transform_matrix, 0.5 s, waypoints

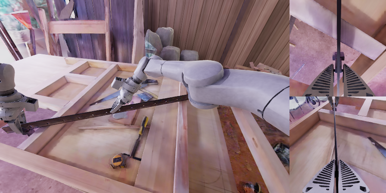R 551 220 100, -16 62 -77, 98 20 -4, 9. L 433 678 84, -8 29 -95, -97 -25 0, 28. Base. Camera 55 25 602, 78 0 -62, 0 -100 0
right matrix: -0.126 0.980 -0.157 0.551 0.758 0.197 0.622 0.220 0.640 -0.040 -0.767 0.100; gripper: 0.009
left matrix: 0.243 -0.967 -0.076 0.433 -0.923 -0.254 0.288 0.678 -0.297 0.001 -0.955 0.084; gripper: 0.028
base: 0.000 0.000 0.000

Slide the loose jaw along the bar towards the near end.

right matrix: -0.161 0.975 -0.151 0.551 0.781 0.219 0.585 0.212 0.604 -0.023 -0.797 0.133; gripper: 0.000
left matrix: 0.238 -0.968 -0.082 0.433 -0.924 -0.252 0.287 0.677 -0.299 0.007 -0.954 0.083; gripper: 0.026
